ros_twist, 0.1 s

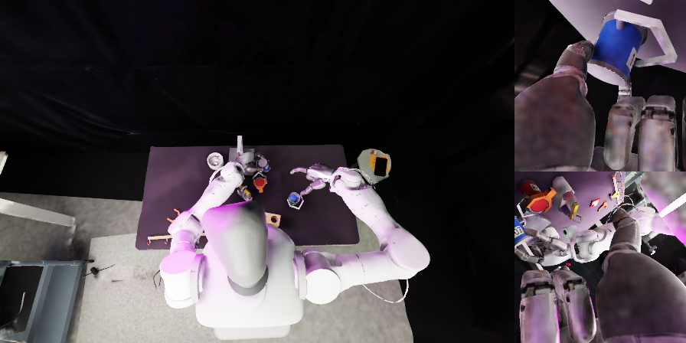R 372 -236 258, -22 61 -76, -94 -34 -1, 92, tips -55 -48 194, -55 -161 197, -24 -81 96, -2 -80 90, 17 -88 80. L 537 -76 104, -2 -75 -66, 99 8 -12, 46, tips -46 70 188, -47 134 195, -24 86 93, -4 87 86, 15 92 76. Camera 41 -14 1267, 36 -2 -93, -3 -100 2

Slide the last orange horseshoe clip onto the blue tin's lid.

right_twist: {linear: {x: 0.026, y: 0.132, z: -0.007}, angular: {x: 0.26, y: -0.04, z: 0.01}}
right_gripper: {position: 0.094}
right_thumb: {thumb_x: 0.000, thumb_y: 0.000, thumb_z: 0.000}
right_index: {index_x: 0.000, index_y: 0.000, index_z: 0.000}
right_middle: {middle_x: 0.000, middle_y: 0.000, middle_z: 0.000}
right_ring: {ring_x: 0.000, ring_y: 0.000, ring_z: 0.000}
right_little: {little_x: 0.000, little_y: 0.000, little_z: 0.000}
left_twist: {linear: {x: -0.042, y: 0.102, z: 0.063}, angular: {x: -0.78, y: 0.17, z: 0.31}}
left_gripper: {position: 0.000}
left_thumb: {thumb_x: 0.000, thumb_y: 0.000, thumb_z: 0.000}
left_index: {index_x: 0.000, index_y: 0.000, index_z: 0.000}
left_middle: {middle_x: 0.000, middle_y: 0.000, middle_z: 0.000}
left_ring: {ring_x: 0.000, ring_y: 0.000, ring_z: 0.000}
left_little: {little_x: 0.000, little_y: 0.000, little_z: 0.000}
